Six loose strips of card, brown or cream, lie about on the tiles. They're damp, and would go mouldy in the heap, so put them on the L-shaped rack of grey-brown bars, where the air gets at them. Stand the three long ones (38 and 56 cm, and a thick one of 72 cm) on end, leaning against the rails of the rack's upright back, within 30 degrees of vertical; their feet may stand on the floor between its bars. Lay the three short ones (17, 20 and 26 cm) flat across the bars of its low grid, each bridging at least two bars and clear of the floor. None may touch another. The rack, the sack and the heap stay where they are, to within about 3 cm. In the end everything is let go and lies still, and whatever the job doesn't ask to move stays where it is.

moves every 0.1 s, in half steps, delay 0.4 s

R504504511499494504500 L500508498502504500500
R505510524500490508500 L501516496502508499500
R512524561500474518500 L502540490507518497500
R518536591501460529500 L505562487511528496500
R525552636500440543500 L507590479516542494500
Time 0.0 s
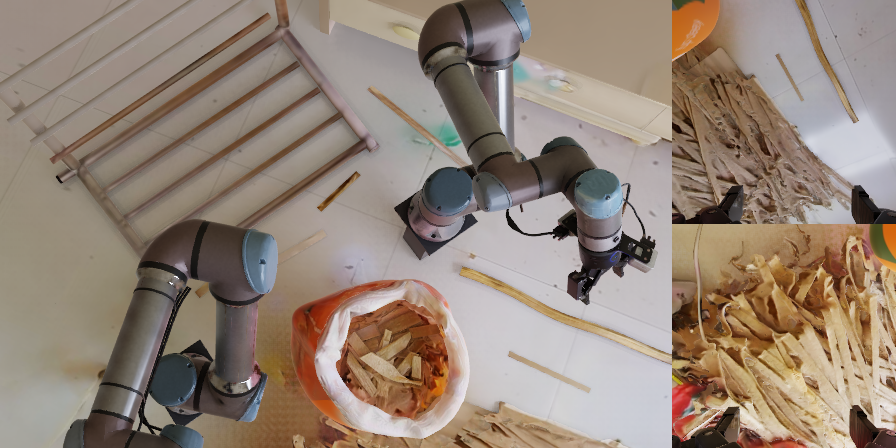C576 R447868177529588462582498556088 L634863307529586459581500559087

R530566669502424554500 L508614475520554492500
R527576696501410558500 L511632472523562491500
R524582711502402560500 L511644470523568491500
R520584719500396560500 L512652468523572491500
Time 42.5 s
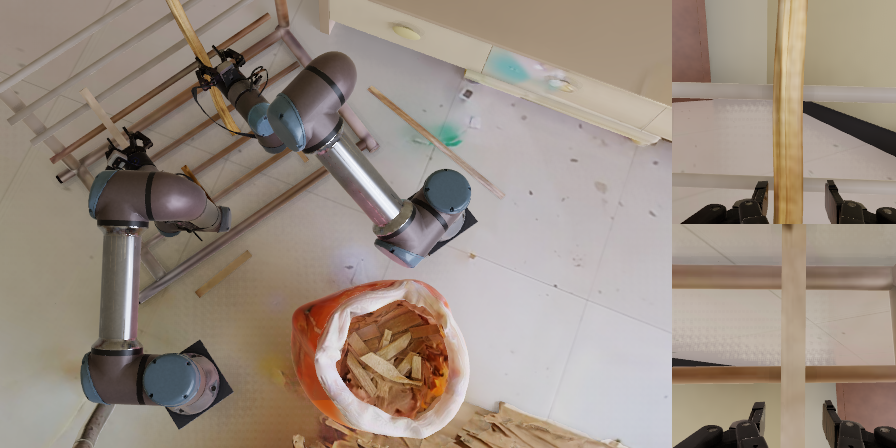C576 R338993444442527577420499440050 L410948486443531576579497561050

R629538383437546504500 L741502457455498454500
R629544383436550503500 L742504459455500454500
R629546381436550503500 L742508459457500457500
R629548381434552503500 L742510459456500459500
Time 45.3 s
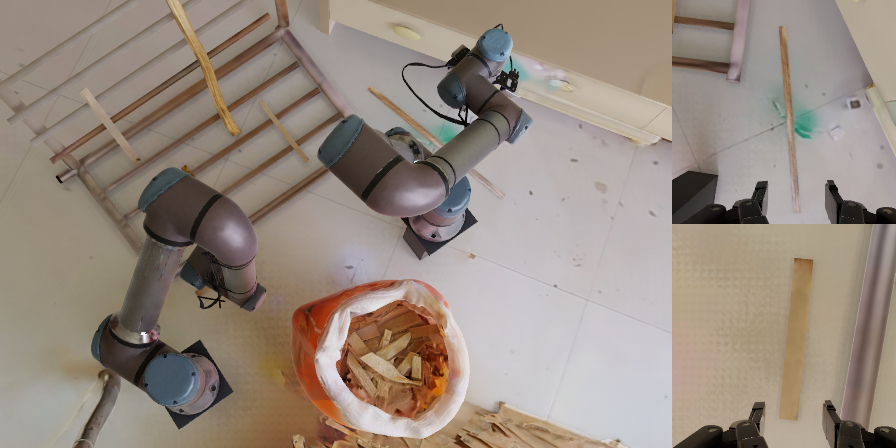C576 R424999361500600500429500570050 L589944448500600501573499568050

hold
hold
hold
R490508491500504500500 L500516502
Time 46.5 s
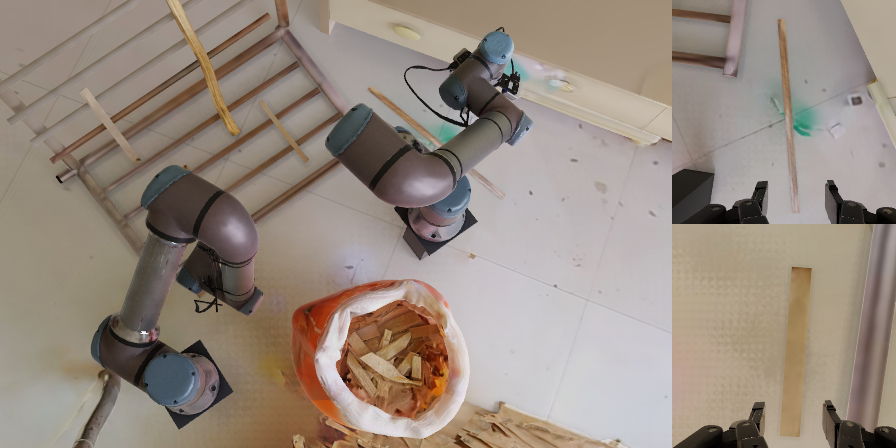C576 R420999357500600500431500573050 L590951449500600500573500568050

R486548489 L467692519500494500500
R491534494 L467692519
R495524497 L467692519500494500500
R496516499 L469692517
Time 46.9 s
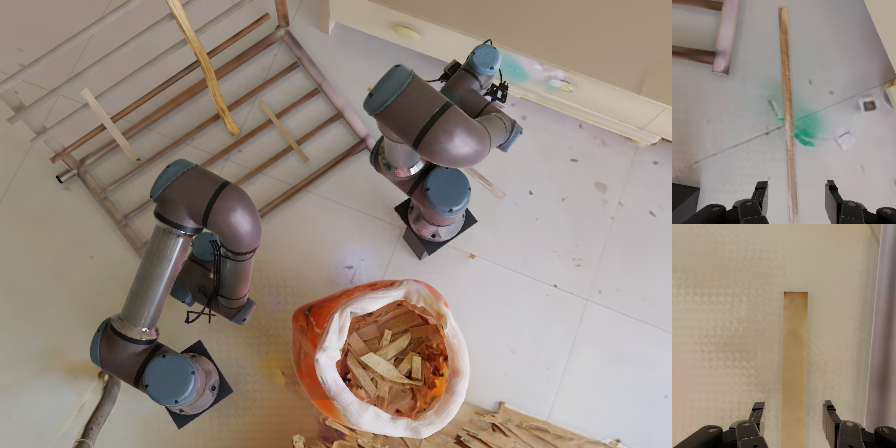C576 R414999352500600500435500576050 L587972452500600500571500570050

R496510499 L469694517500494500500
R496508499 L471692518
R496506499 L472692516500494500500
R498504500 L474678514
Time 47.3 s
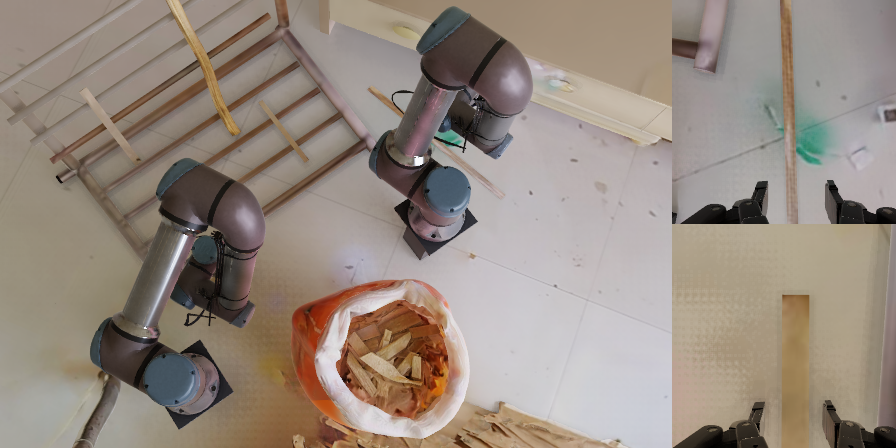C576 R413999351500600500436500577050 L584995455500600500570500572050

L477666511
L482638508
L486612505
L489582504
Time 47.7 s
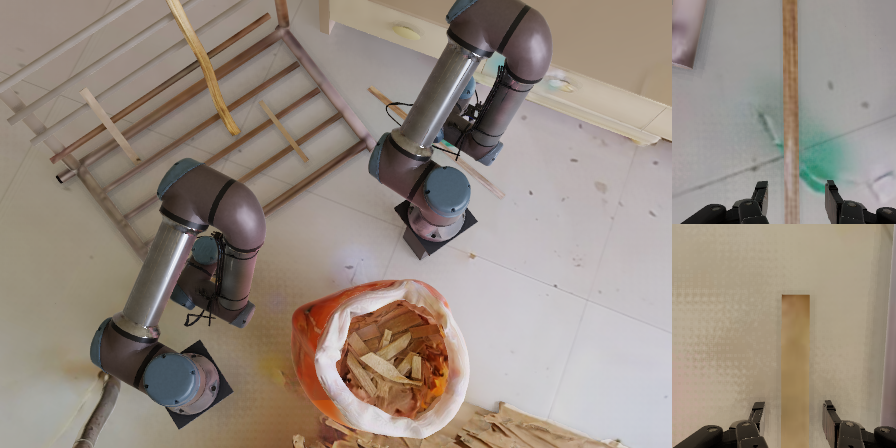C576 R412999351500600500436500577050 L581999457500600500568500573050

L493560503
L496540501
L496528501
L498518500
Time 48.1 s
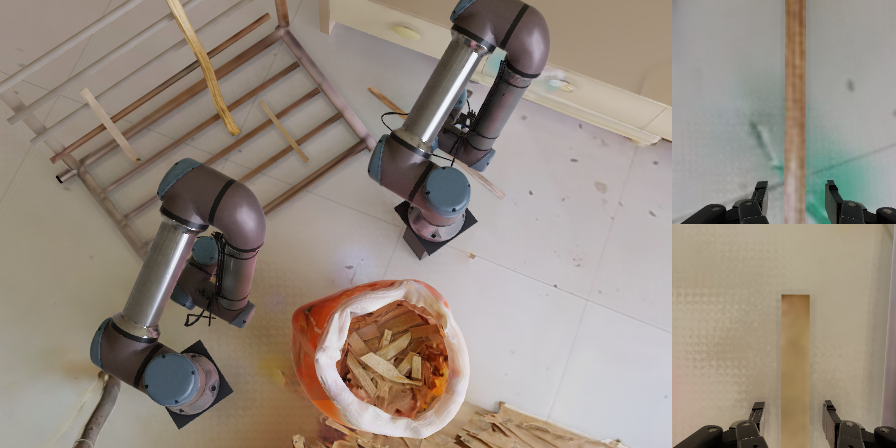C576 R412999351500600500436500577050 L579999459500600500567500574050

L498512500
L498508500
L498506500
hold
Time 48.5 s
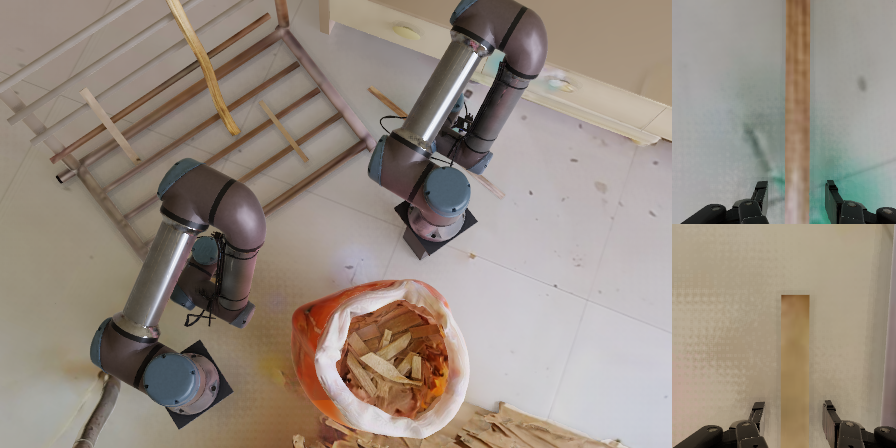C576 R412999351500600500436500577050 L578999459500600500567500574050

hold
hold
hold
hold
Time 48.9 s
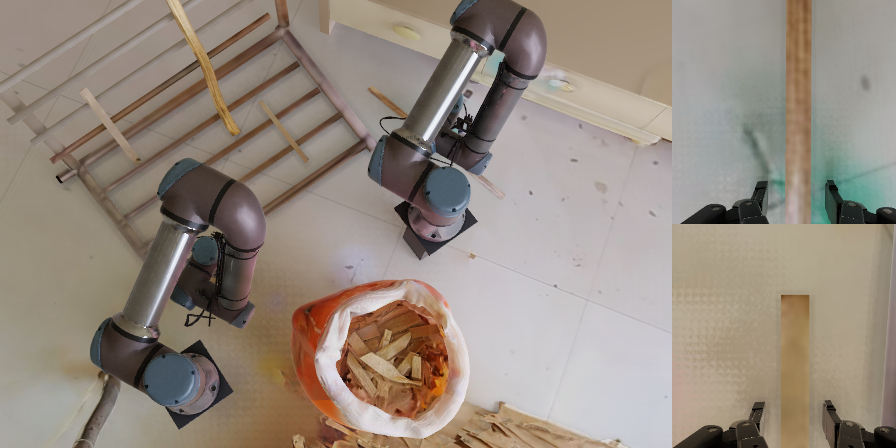C576 R412999351500600500436500577050 L578999459500600500567500574050

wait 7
R500500500500500498482 L500500500500498500482
R500500500500500498482 L500500500500500500482
R500500500500500500482 L500500500500498500482
hold
R499500498500500500494 L500500500500500500488
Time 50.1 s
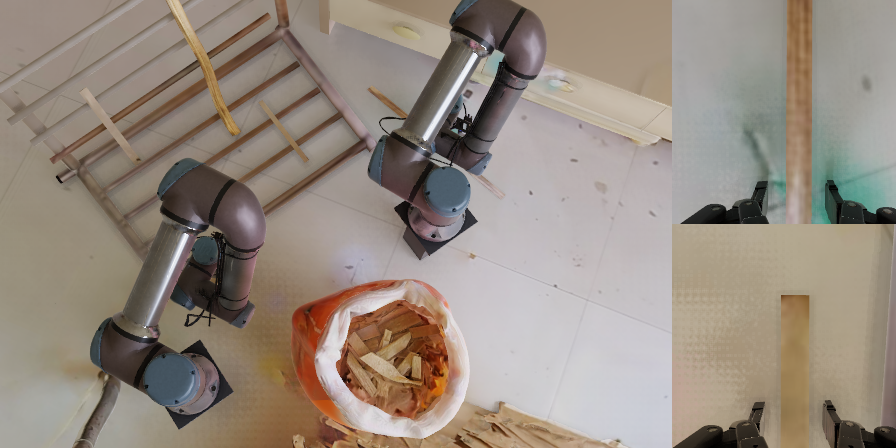C576 R412999351500600500436500577050 L578999459500600500567500574050

R499500498
R500500500
hold
hold
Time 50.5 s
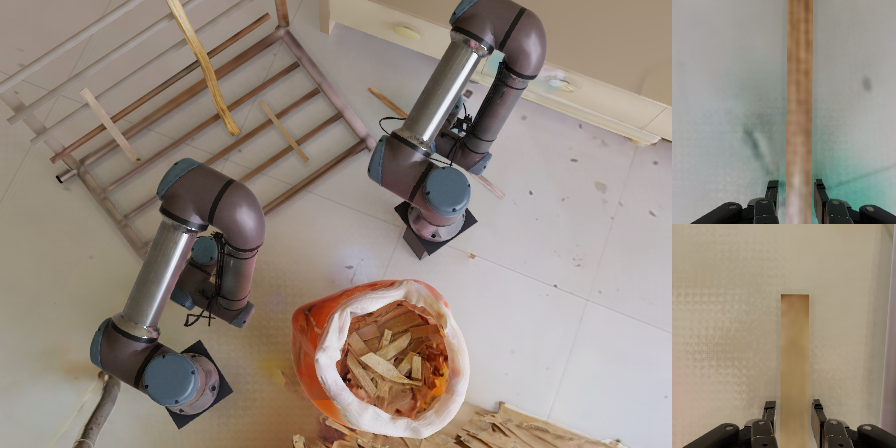C576 R412999351500600500436500577032 L578999459500600500567500574032

hold
hold
R499498498
R499498498
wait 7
R501500502500500500468 L500500500500500500468
R501500502500500500468 L500500500500500500468
R501502502500500500468 L500500500500500500468
R500502500
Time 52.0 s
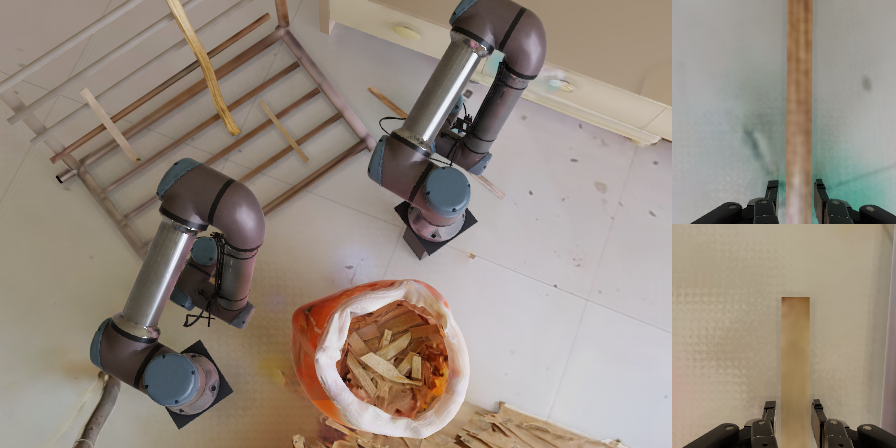C576 R412999350500600500436500577032 L578999459500600500567500574032

R500502500500500500481 L500500500500500500475
L500500500500500500479
L500500500500500500479
L500500500500500500479
